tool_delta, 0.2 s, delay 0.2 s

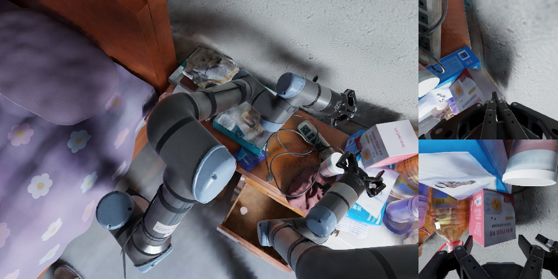R 527 861 263, 73 23 65, -66 -2 75, 88. L 496 833 421, 87 48 -6, 37 -56 74, 0. Camera 1072, 0 93 37, 100 0 0

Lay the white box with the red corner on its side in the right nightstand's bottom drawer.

R500500500 L484487524500497498499
